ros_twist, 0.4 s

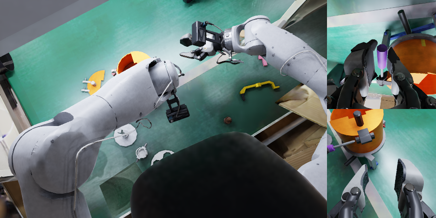R 513 -181 227, 36 83 -43, 92 -40 0, 40. L 414 -76 191, 13 -16 -98, 5 99 -16, 13. Camera 192 19 1037, 18 -7 -98, -37 -93 0

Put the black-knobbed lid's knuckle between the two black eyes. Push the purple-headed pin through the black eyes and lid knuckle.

right_twist: {linear: {x: 0.000, y: 0.000, z: 0.000}, angular: {x: 0.00, y: 0.00, z: 0.00}}
right_gripper: {position: 0.040}
left_twist: {linear: {x: 0.020, y: -0.004, z: 0.001}, angular: {x: 0.00, y: 0.00, z: 0.00}}
left_gripper: {position: 0.000}
